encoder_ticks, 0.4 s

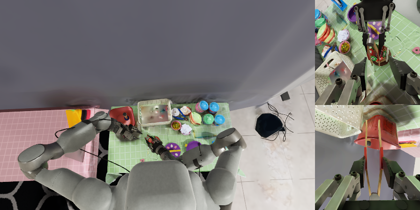R joints -14 59 -97 104 -133 -11 -58, 329 70 194, 68 60 -43, -71 69 -17, 30. L joints -4 -28 70 -101 -11 -18 47, 330 116 267, -13 -60 -79, -78 55 -30, 34. Camera 69 -4 1486, 36 0 -93, -4 -100 -1
1888,2720,948,3235,539,1920,1385,30,1997,1730,2839,896,1927,1841,2587,34

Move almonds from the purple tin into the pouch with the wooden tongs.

1895,2721,908,3177,420,1863,1412,28,1998,1731,2839,894,1924,1843,2587,34
